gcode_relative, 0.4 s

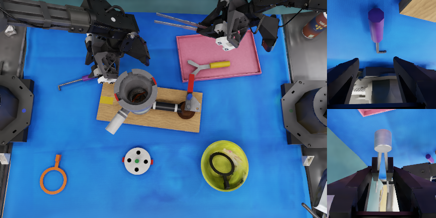R 204 -119 146, 13 62 -78, -98 21 0, 21. L 116 202 59, -19 62 -76, -96 -28 1, 37. Camera -129 7 668, 21 -3 -98, 1 -100 3

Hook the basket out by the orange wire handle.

T1 G91 G1 X0.0 Y0.0 Z0.0 A0.0 B0.0 C0.0 S18.0
T2 G91 G1 X-0.3 Y-0.9 Z0.3
